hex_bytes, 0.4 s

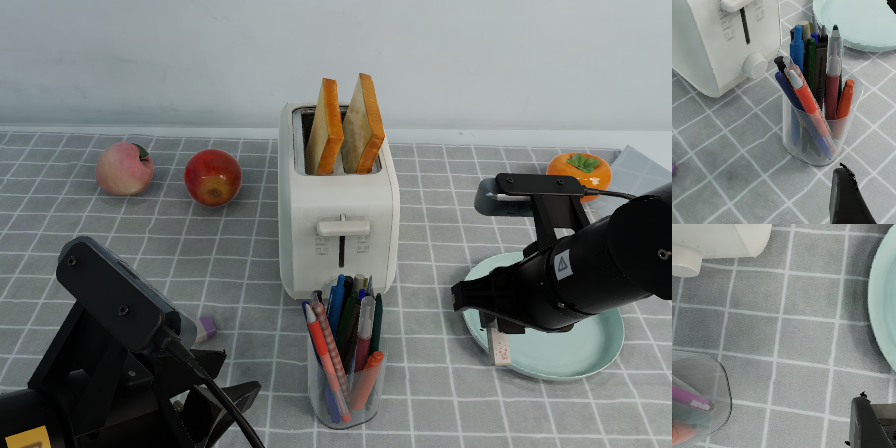R 161 404 328, -18 89 43, 98 13 15, 15. L -66 333 208, 54 56 63, 75 1 -66, 28. Camera 525, 2 67 74, 100 -3 0

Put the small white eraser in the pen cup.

8115E675A975A82624E20800800800800800800B84
